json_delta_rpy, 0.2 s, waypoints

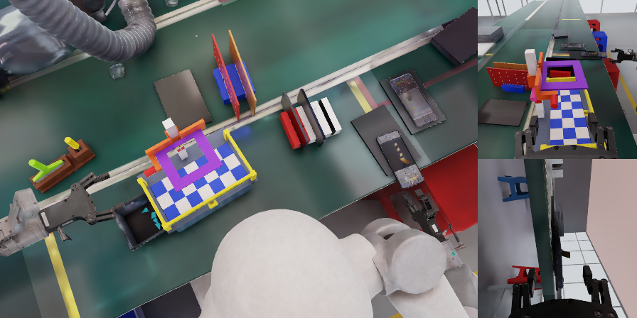R 57 -491 10, 100 -7 0, 0 0 100, 62. L 345 221 285, 11 -96 -26, -99 -11 1, 67. Camera 90 43 1037, 26 -12 -96, -42 -91 0

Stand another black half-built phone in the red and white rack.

{"right": {"position": {"x": 11.5, "y": -0.9, "z": 0.1}, "rotation": {"roll": -0.2, "pitch": -0.1, "yaw": 0.1}, "grip": 0.89}, "left": {"position": {"x": 0.0, "y": 0.0, "z": -0.1}, "grip": 0.96}}
